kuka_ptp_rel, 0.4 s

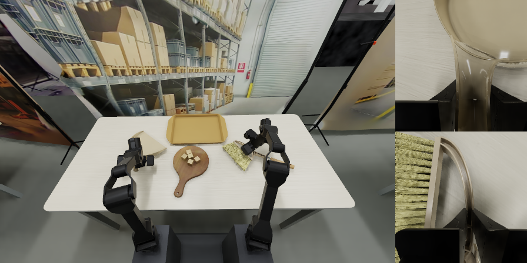R joints -15 130 105 -51 -17 -50, 487 -308 40, 29 21 -93, 59 -81 0, 4. L joints 16 101 59 -17 -16 12, 382 379 51, 40 40 -83, 21 -91 -34, 18. Camera -99 7 836, 68 1 -74, 0 -100 -2

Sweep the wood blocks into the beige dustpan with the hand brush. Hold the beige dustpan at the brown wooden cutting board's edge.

R: PTP_REL {A1 3.94, A2 -5.00, A3 -1.16, A4 -1.82, A5 2.06, A6 5.65}
R: GRIP(0.0)
L: PTP_REL {A1 0.64, A2 -7.86, A3 -3.12, A4 -3.54, A5 2.03, A6 3.51}
L: GRIP(0.0)
